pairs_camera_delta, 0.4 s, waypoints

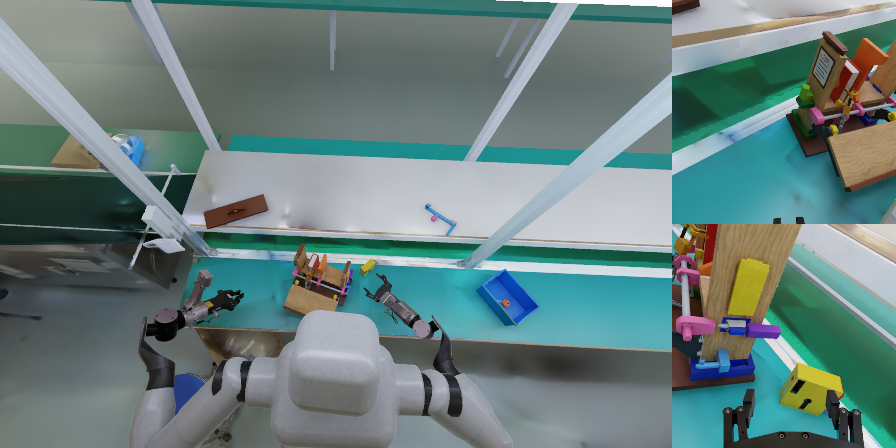R 149 239 1130, -61 -51 60, 65 -76 2, 69. L -357 259 1032, 57 -15 81, 76 47 -45, 14. Camera 1196, 2 -49 -87

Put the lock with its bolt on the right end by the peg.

R: position x=+22 y=-16 z=+73 rotation rx=-18.2 ry=+0.0 rz=+7.4 grip=+1 | L: position x=+0 y=+0 z=+0 grip=-1
